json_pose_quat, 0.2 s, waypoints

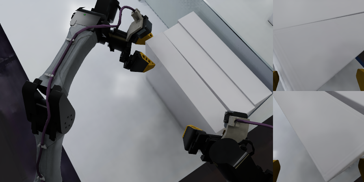R 228 -113 224, 71 31 -63, 7 -92 -37, 93. L 451 61 211, -7 -91 -42, -94 -7 33, 93. Camera 57 0 901, 36 12 -93, 14 -99 -8
{"right": {"position": [0.228, -0.113, 0.224], "rotation": [0.189, -0.902, 0.043, -0.385], "gripper": 0.093}, "left": {"position": [0.451, 0.061, 0.211], "rotation": [0.457, 0.674, -0.504, 0.288], "gripper": 0.093}}

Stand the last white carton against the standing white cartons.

{"right": {"position": [0.236, -0.102, 0.237], "rotation": [0.232, -0.880, 0.041, -0.412]}, "left": {"position": [0.433, 0.037, 0.211], "rotation": [0.493, 0.656, -0.505, 0.269]}}
